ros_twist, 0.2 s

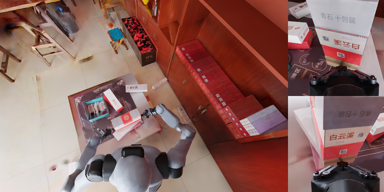R 462 -18 123, 1 71 -71, 98 12 13, 0. L 339 251 115, 51 -48 -72, -70 -72 -1, 0. Camera 40 -42 1551, 42 -2 -91, -4 -100 0

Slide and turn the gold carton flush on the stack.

right_twist: {linear: {x: -0.004, y: -0.002, z: -0.033}, angular: {x: -0.06, y: 0.00, z: 0.02}}
right_gripper: {position: 0.000}
left_twist: {linear: {x: -0.014, y: 0.006, z: 0.005}, angular: {x: 0.02, y: -0.02, z: 0.08}}
left_gripper: {position: 0.000}
